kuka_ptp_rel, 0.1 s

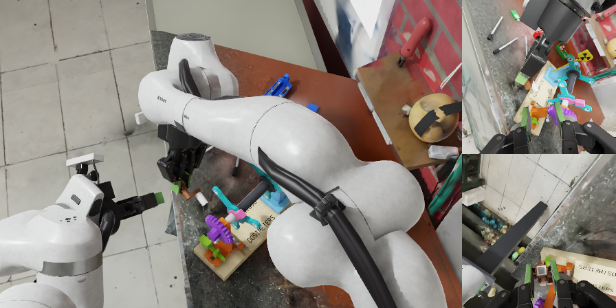R joints 15 37 2 -84 19 101 -24, 569 32 148, -42 23 -88, 49 -76 -43, 27. L joints -18 -12 16 -149 -78 139 68, 495 99 247, 38 -69 -61, -27 -72 64, 36. Camera 2 62 1208, 50 -13 -86, -25 -97 0

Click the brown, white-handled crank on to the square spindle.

R: PTP_REL {A1 -1.16, A2 -1.23, A3 0.36, A4 -1.65, A5 2.76, A6 0.42, A7 1.09}
R: GRIP(0.0)
L: GRIP(36.8)
